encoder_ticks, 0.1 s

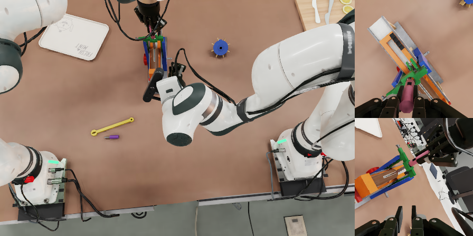R joints 70 5 12 -133 -77 112 72, 279 -45 260, 90 -1 -44, 38 -47 79, 19. L joints -43 25 -7 -88 4 111 -10, 445 22 262, -1 3 -100, -67 -74 -1, 19. Camera -210 -24 1088, 33 -2 -94, -9 -100 -1
2848,2103,2187,531,1170,3320,2865,19,1555,2332,1967,1049,2097,3308,1936,19

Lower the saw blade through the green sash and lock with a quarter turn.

2848,2103,2187,531,1170,3320,2865,18,1554,2340,1967,1052,2098,3312,1936,0
